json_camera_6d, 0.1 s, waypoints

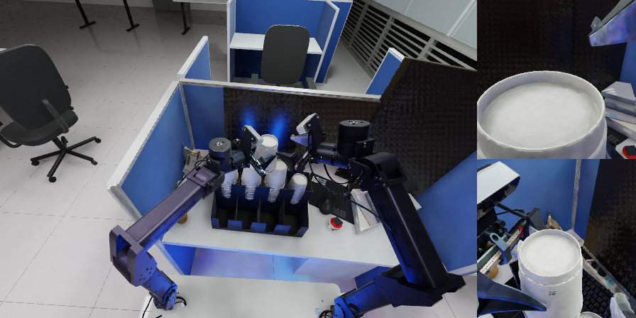R 149 -37 591, -74 -21 64, 63 -56 54, 88. L 94 -31 661, 87 -32 37, 48 65 -59, 72. Camera 869, 3 -68 -74
{"right": {"position": [0.149, -0.037, 0.591], "rotation": [-0.245, -0.805, -0.540, 0.629, -0.556, 0.544], "gripper": 0.088}, "left": {"position": [0.094, -0.031, 0.661], "rotation": [0.054, -0.691, -0.720, 0.483, 0.650, -0.587], "gripper": 0.072}}

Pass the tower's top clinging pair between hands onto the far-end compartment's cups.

{"right": {"position": [0.149, -0.037, 0.591], "rotation": [-0.241, -0.805, -0.542, 0.631, -0.554, 0.543], "gripper": 0.088}, "left": {"position": [0.093, -0.032, 0.661], "rotation": [0.055, -0.693, -0.719, 0.483, 0.649, -0.588], "gripper": 0.066}}
